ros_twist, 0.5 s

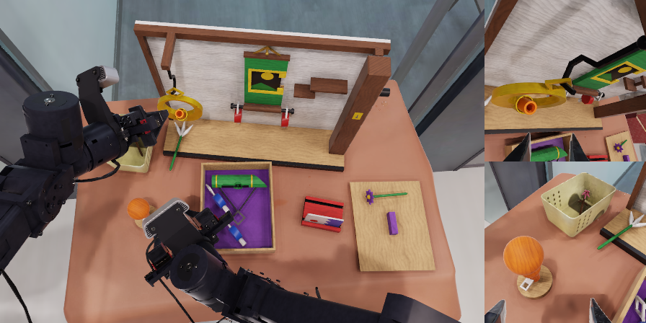R 292 124 113, 70 53 -48, 60 -80 0, 56. L 435 131 236, 63 -56 -54, -16 -77 62, 25. Camera 126 -3 813, 37 0 -93, -3 -100 -1

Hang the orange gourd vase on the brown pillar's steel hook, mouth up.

right_twist: {linear: {x: 0.012, y: 0.055, z: -0.021}, angular: {x: -0.01, y: 0.01, z: 0.07}}
right_gripper: {position: 0.057}
left_twist: {linear: {x: -0.001, y: 0.013, z: 0.017}, angular: {x: -0.07, y: 0.08, z: -0.02}}
left_gripper: {position: 0.026}
